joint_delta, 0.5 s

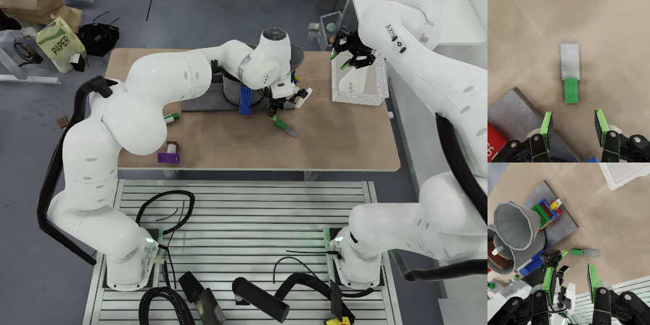R joints 1 -21 5 -124 20 117 34, 499 -293 301, 23 29 -93, -51 -78 -37, 38. L joints -28 30 -24 -90 3 121 76, 456 -123 76, -10 -15 -98, -83 56 0, 51. Camera -192 25 1009, 43 -2 -91, 0 -100 2

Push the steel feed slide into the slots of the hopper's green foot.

R500500501499500502501499 L496514501500510511499499
